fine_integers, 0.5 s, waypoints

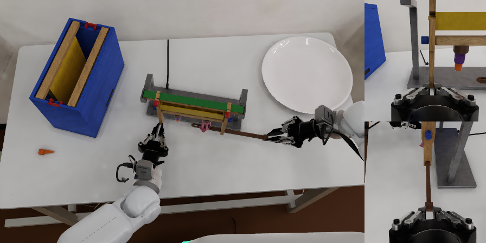R 501 -253 56, 14 63 -76, 98 -21 1, 16. L 555 86 48, 92 -19 -34, -20 -98 1, 10. Camera 108 26 1081, 40 -1 -91, -2 -100 0
50114,-25280,5563,-20189,-16468,-7538,1580,55479,8637,4773,24619,-2448,17319,968

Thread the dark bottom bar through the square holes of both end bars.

50477,-23706,5593,-20138,-16503,-7544,0,55479,8636,4772,24622,-2444,17323,0
